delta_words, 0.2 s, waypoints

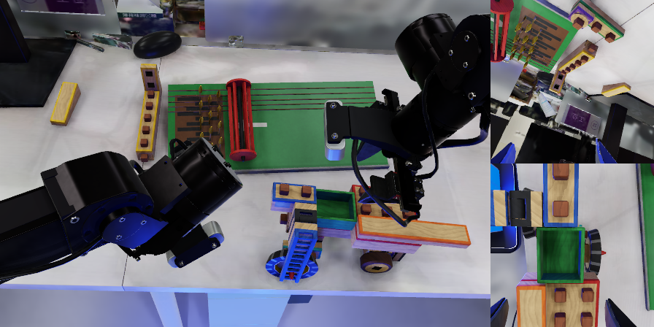R 186 474 315, -29 96 4, 7 -2 100, 64. L -89 484 318, -11 67 74, -84 33 -42, 53. Camera 700, 4 82 57, 100 -5 0

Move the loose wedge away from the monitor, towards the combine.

R down 2 near 1 tipnear 1 tipright 1 open 1 L left 15 down 34 away 67 tipnear 5 ccw 24 tipright 21 open 1
